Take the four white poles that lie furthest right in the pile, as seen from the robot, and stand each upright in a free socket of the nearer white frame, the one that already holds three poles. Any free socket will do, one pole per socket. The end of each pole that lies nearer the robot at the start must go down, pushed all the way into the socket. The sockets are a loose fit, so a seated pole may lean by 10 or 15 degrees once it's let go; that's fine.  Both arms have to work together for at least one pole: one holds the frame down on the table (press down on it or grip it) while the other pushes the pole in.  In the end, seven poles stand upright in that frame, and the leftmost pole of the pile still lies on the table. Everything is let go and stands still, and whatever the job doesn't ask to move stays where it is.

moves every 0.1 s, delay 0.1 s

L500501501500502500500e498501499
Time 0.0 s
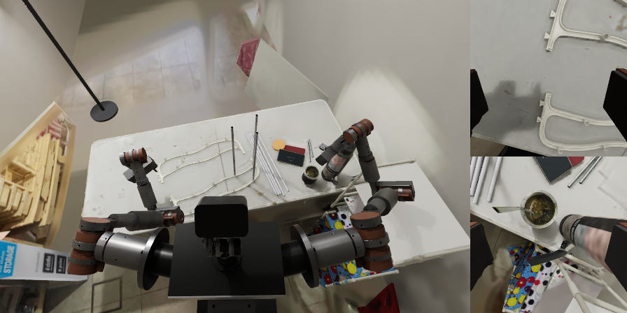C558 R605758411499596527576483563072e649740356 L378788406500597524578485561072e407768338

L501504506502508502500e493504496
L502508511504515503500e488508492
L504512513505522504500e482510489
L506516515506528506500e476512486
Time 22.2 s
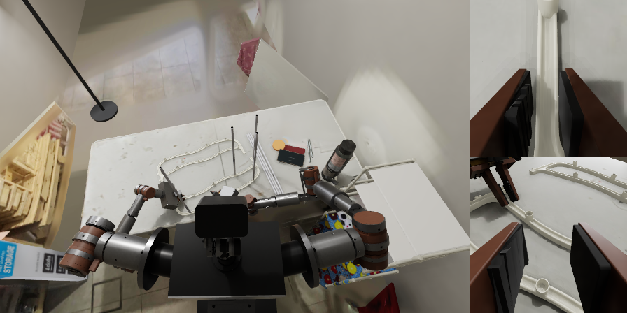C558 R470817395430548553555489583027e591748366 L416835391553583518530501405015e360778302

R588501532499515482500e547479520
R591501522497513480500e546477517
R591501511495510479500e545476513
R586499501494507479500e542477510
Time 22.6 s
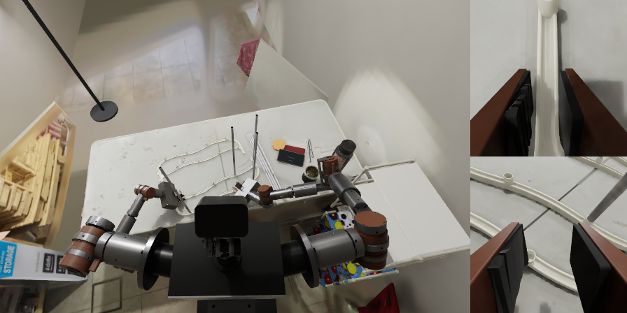C558 R504818402455566560563476574027e607741372 L416835391553583518530501405015e360778302

R577497494494505481500e536479507
R564496491494504484500e530482504
R548496491495502488500e522486502
R527497494497501493500e513491501
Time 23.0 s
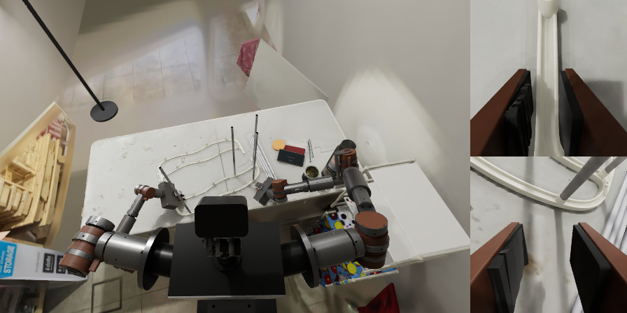C558 R531817398476580555560467573027e619734374 L416835391553583518530501405016e360778302

R510498498e505497500
hold
hold
hold
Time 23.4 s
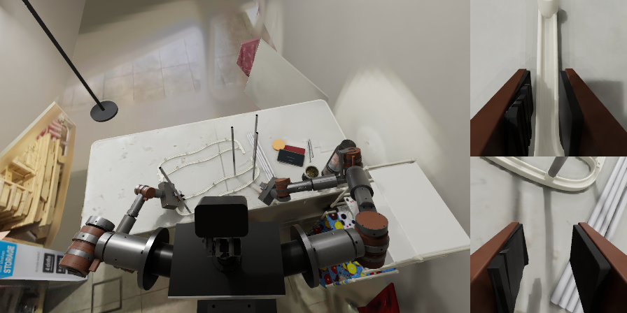C558 R535816398479581555559466573027e622733374 L416835391553583518530501405016e360778302

hold
R502501504500501499500e500501499
R508504516500505497500e498503499
R517507529498510494500e495505499
R525509537495515492500e493507498
R531511539492519490500e490509498
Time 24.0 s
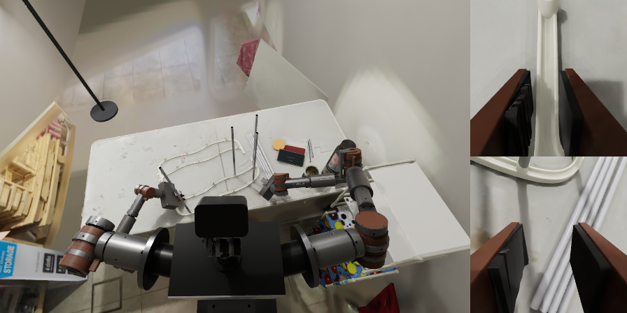C558 R541819409493584554566463565027e620734374 L416835391553583518530501405016e360778302

R537513533488521490500e488510497
R538514523483522492500e488510497
R537515511478522494500e487510497
R532515497475521498500e487510497
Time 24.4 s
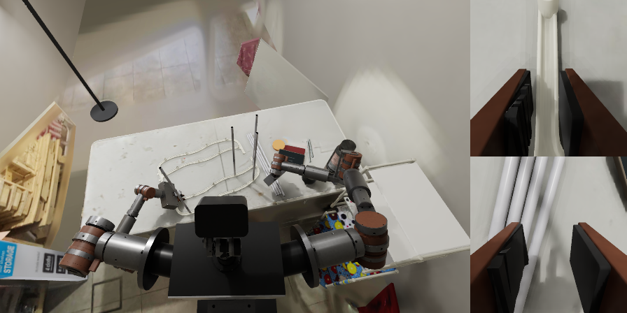C558 R558824420519593530579467551027e615738373 L416835391553583518530501405016e360778302

R523513486474520501500e488509497
R515511479474517504500e487508497
R505507476476514507500e489507497
R501503478480512507500e491506498
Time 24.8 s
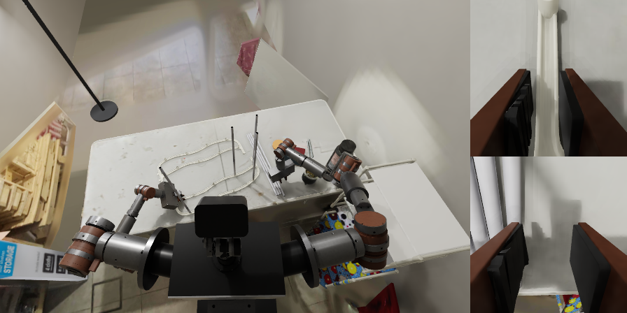C558 R565829412517598488592489538027e610741372 L416835391553583518530501405016e360778302

R497501482485509506500e493504499
R497501489491505504500e496502499
R499500496496501502500e499501500
hold
